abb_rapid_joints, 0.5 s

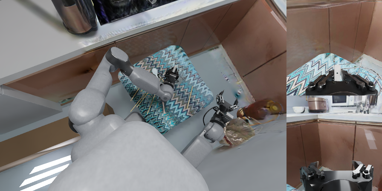R joints -56 82 29 97 5 -27 -7, 657 -198 274, 95 14 -27, 15 -99 0, 88. L joints 3 -59 71 -89 -92 -23 -76, 610 186 158, 81 32 -49, 37 -93 0, 16. Camera 100 9 1148, 19 19 -96, 71 -71 0
T_ROB_R: MoveAbsJ [-56.4,82.4,29.2,97.0,5.0,-26.6,-7.5], vmax, fine, tool0;
T_ROB_R: g_MoveTo 87.8;
T_ROB_L: MoveAbsJ [3.3,-59.4,70.7,-88.8,-91.6,-23.3,-75.8], vmax, fine, tool0;
T_ROB_L: g_MoveTo 15.6;

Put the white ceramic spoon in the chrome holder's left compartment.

T_ROB_L: MoveAbsJ [4.4,-60.3,71.1,-86.8,-91.2,-24.1,-74.6], vmax, fine, tool0;
T_ROB_L: g_MoveTo 0.0;
